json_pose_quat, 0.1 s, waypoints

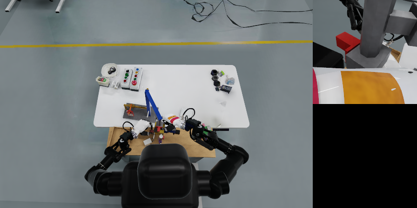R 325 -4 221, -38 82 -43, 88 46 10, 20, tips -70 114 181, -80 165 200, -69 120 144, -87 119 134, -108 124 126. L 350 53 46, -20 -72 -67, 97 -24 -2, 18, tips -1 144 169, 5 188 183, 17 144 132, 32 153 122, 53 161 116. Camera -15 8 1237, 44 1 -90, 1 -100 -1
{"right": {"position": [0.325, -0.004, 0.221], "rotation": [0.433, -0.414, -0.737, -0.314], "gripper": 0.020, "thumb": [-0.070, 0.114, 0.181], "index": [-0.080, 0.165, 0.200], "middle": [-0.069, 0.120, 0.144], "ring": [-0.087, 0.119, 0.134], "little": [-0.108, 0.124, 0.126]}, "left": {"position": [0.350, 0.053, 0.046], "rotation": [0.242, 0.717, 0.565, -0.328], "gripper": 0.018, "thumb": [-0.001, 0.144, 0.169], "index": [0.005, 0.188, 0.183], "middle": [0.017, 0.144, 0.132], "ring": [0.032, 0.153, 0.122], "little": [0.053, 0.161, 0.116]}}

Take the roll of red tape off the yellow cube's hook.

{"right": {"position": [0.324, -0.003, 0.221], "rotation": [0.432, -0.411, -0.739, -0.314], "gripper": 0.003, "index": [-0.080, 0.164, 0.200]}, "left": {"position": [0.352, 0.060, 0.058], "rotation": [0.243, 0.716, 0.566, -0.327], "gripper": 0.034, "thumb": [-0.001, 0.141, 0.171], "index": [0.005, 0.193, 0.183]}}
